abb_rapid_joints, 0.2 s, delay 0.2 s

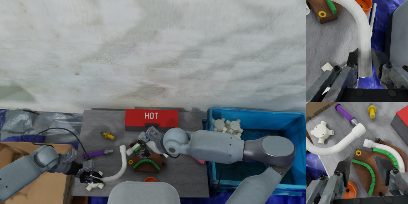R joints 29 48 -78 117 101 -41 15, 388 32 373, 15 49 -86, 88 -47 -11, 43. L joints -48 -8 118 -110 -51 10 50, 264 209 310, -12 -67 -74, -93 -18 32, 22. Camera -16 -6 1555, 49 -2 -87, 0 -100 2
T_ROB_R: MoveAbsJ [28.9,47.6,-78.1,117.3,101.4,-41.2,14.8], vmax, fine, tool0;
T_ROB_R: g_MoveTo 43.2;
T_ROB_L: MoveAbsJ [-48.4,-8.0,117.8,-109.9,-51.5,10.5,50.5], vmax, fine, tool0;
T_ROB_L: g_MoveTo 21.7;

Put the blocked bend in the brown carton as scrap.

T_ROB_R: MoveAbsJ [34.7,60.2,-90.2,94.4,63.9,-25.1,-34.1], vmax, fine, tool0;
T_ROB_R: g_MoveTo 44.4;
T_ROB_L: MoveAbsJ [-44.7,2.7,110.1,-95.9,-46.7,3.9,61.7], vmax, fine, tool0;
T_ROB_L: g_MoveTo 0.0;
